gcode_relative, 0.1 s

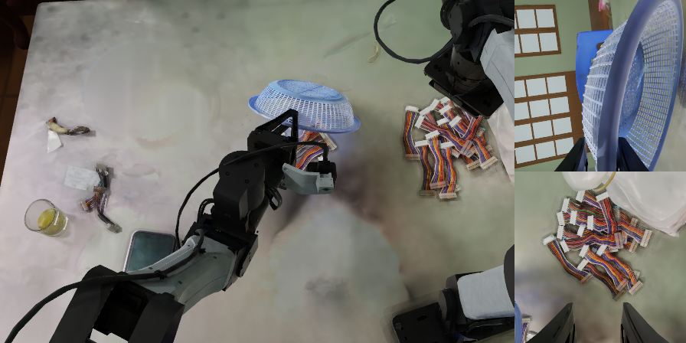R 275 -320 193, 10 -22 -97, -90 -44 1, 31. L 347 -82 145, 73 -64 -24, -17 17 -97, 21. Camera 2 -2 864, 37 -1 -93, -30 -95 -11

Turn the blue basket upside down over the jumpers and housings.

T1 G91 G1 X0.0 Y0.0 Z0.0 A0.0 B0.0 C0.0 S31.7
T2 G91 G1 X-3.8 Y3.0 Z-4.3 A0.1 B-0.3 C0.0 S27.4
